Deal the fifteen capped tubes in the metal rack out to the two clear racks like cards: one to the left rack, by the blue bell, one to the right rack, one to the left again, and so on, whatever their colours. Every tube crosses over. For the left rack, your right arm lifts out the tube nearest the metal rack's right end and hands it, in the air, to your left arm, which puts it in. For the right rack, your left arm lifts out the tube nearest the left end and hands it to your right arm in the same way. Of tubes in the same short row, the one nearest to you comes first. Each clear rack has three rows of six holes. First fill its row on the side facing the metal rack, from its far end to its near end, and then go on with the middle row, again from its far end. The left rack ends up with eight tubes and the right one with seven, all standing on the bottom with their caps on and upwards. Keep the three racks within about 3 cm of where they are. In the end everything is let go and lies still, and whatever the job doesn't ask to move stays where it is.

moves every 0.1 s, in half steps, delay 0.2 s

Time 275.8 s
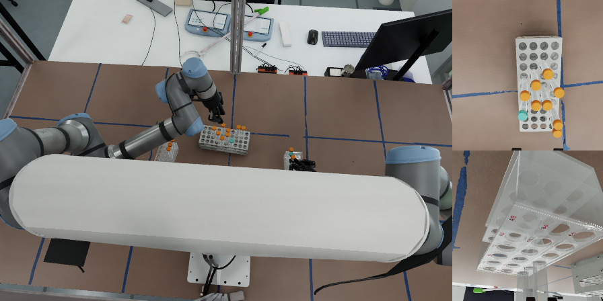C566 R577822383466555577408500460015 L497781414533594495516500599036

R500516500 L498506496498464468500
R500514500 L500506496500464468500
R500514500 L500504496500464468500
R500512500 L500504496502464468500
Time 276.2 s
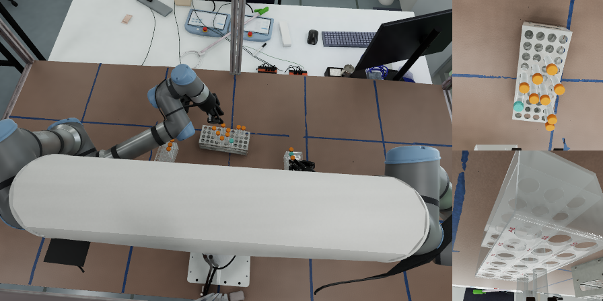C566 R577824383466555577408500460015 L497782415545589500500500600036

R500512500 L500502496502464468500
R500512500 L500502498504464468500
R500510500 L500502498506464469500
R500510502 L500502498508464469500
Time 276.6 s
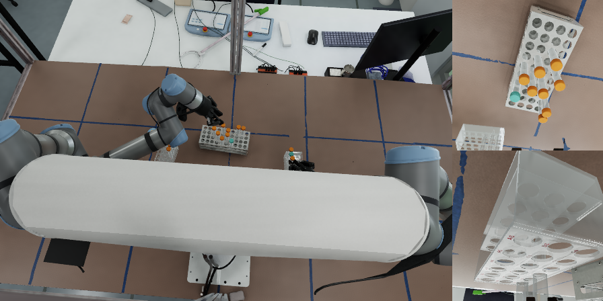C566 R577825383466555577408500460015 L497783414556583508485500599036

R500510502 L502500498508462469500
R500510502 L502500498510462469500
R500510502 L500500498510462469500
R498510502498500498490 L500500498512464469500
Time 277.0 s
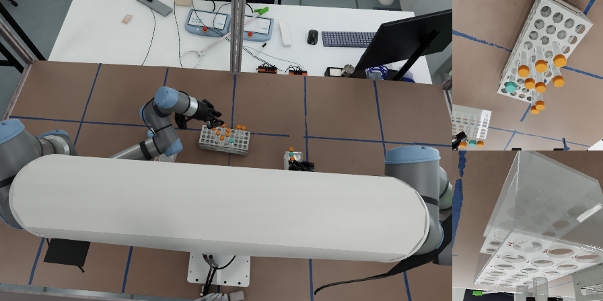C566 R577826383466555577408500460015 L497784415563575520470500595036

R498510502 L500500498512464471500
R498510502 L500500498514470467500
R500510502496500496490 L500500498515476465500
R500508502 L500498498514484473500
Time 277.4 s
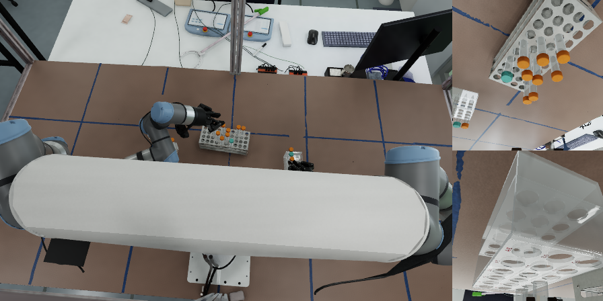C566 R577827383466555576409500460015 L497784415568565534455500590036

R500506502 L500500498509492481500
L498500498505496490500
L500500498502498494500
hold
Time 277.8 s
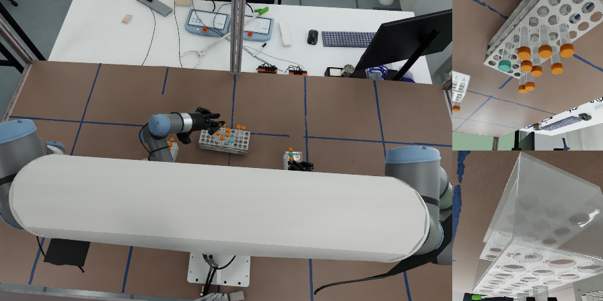C566 R577828383467557575409500459015 L497784415572556541450500587036

hold
hold
hold
R502500500502500500514
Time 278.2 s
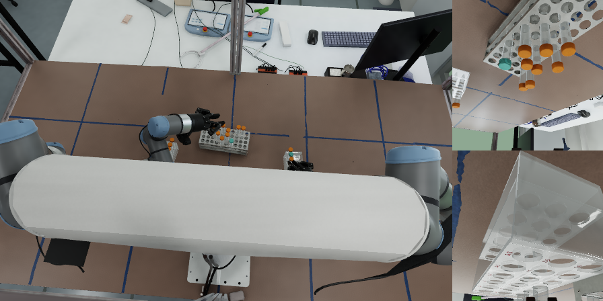C566 R577828383467557575409500460015 L497784414573554542450501586036

R502500500502500500514
R505496490502500500514
R508492479500500500514
R512486473494500496513
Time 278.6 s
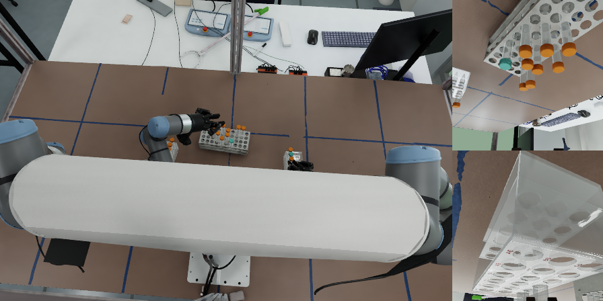C566 R577828384467556576408500460016 L497784414573554542450501586036

R514478471488500495500
R512474473473500488500
R510470475461500483500
R511466483450502480500
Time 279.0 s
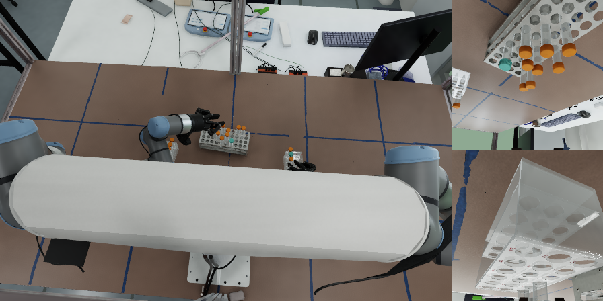C566 R578826381468559574409501460029 L497784414573555542450501586036

R509462487446502478500
R509458491444494476500
R507456491446488474500
R506456494448478474500
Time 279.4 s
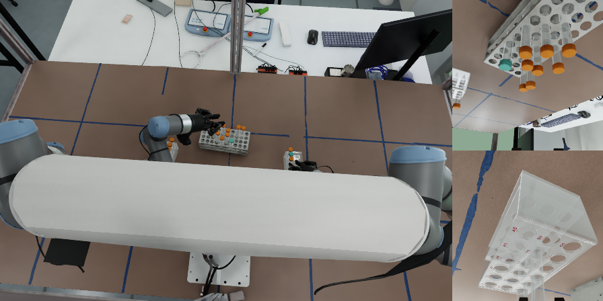C566 R579822379474575560409501459029 L497784414573555542450501586036

R504456496450470474500
R502456496452464474500
R500458498454460473500
R498458498456458471500
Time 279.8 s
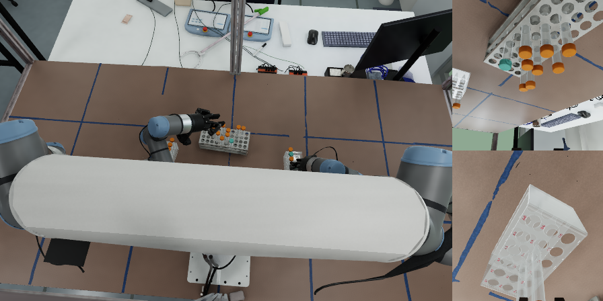C566 R579817378478589540413501450029 L497784414573555542450501586036

R496458500458456471500
R492458501460456469500
R490458501462456469500
R492468501472466476500
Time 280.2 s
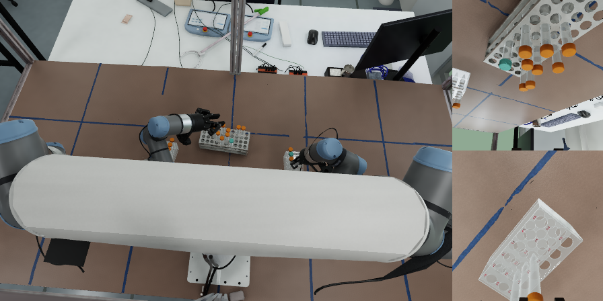C566 R579813379485597520424501435029 L497784414573555542450501586036

R494476498481478483500
R498484498489488491500
R500492498494494494500
R500496500
